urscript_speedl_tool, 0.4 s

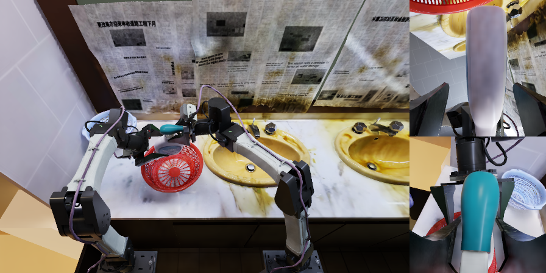R -119 562 481, -99 6 -10, -11 -23 97, 34. L -156 627 486, 65 70 31, -16 -28 95, 86. Camera 888, 1 76 65, 100 -1 0

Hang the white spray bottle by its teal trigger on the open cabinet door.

speedl(in_tool([-0.005, -0.001, 0.000, -0.02, -0.01, 0.01]), a=5) # right
rq_move(255) # right
speedl(in_tool([0.000, 0.001, 0.005, 0.00, 0.00, 0.00]), a=5) # left
rq_move(71) # left
